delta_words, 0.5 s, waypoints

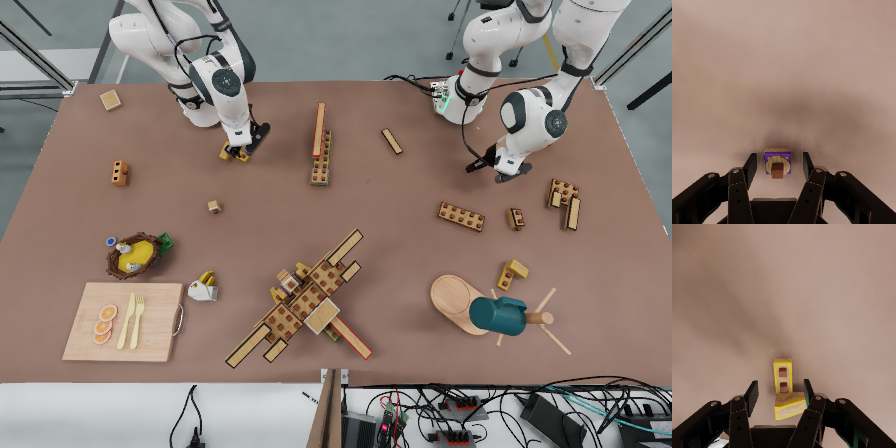R -365 858 612, -23 97 12, -47 0 -88, 60. L 521 925 567, -12 97 23, -90 -1 -43, 59. Camera 939, -2 94 34, 100 2 0

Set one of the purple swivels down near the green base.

R right 1 near 1 tipaway 0 close 1 L right 1 up 1 away 1 tipaway 0 open 1
